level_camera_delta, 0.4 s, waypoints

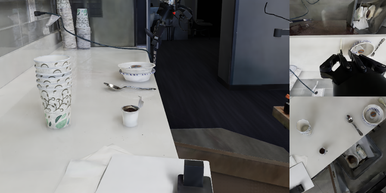R 42 187 1308, -38 93 0, 2 1 -100, 30. Camera 324, 0 32 95, 100 0 0

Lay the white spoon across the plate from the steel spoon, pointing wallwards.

R507496493499499499499
